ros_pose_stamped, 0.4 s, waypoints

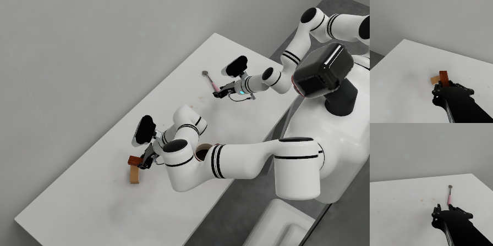R 429 -221 70, 66 -13 -74, -18 -98 2, 33. L 458 205 86, 48 18 -86, 39 -92 2, 28. Camera -56 662 1199, 36 -48 -80, -80 -59 0
right_pose: {position: {x: 0.4293, y: -0.2207, z: 0.0699}, orientation: {x: 0.929, y: -0.080, z: 0.359, w: 0.041}}
right_gripper: {position: 0.0326}
left_pose: {position: {x: 0.4580, y: 0.2054, z: 0.0864}, orientation: {x: -0.945, y: -0.195, z: -0.260, w: 0.041}}
left_gripper: {position: 0.0280}

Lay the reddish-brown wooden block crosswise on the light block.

right_pose: {position: {x: 0.4300, y: -0.2394, z: 0.0569}, orientation: {x: 0.919, y: -0.165, z: 0.353, w: 0.066}}
right_gripper: {position: 0.0322}
left_pose: {position: {x: 0.4610, y: 0.2155, z: 0.0700}, orientation: {x: -0.925, y: -0.272, z: -0.256, w: 0.066}}
left_gripper: {position: 0.0000}
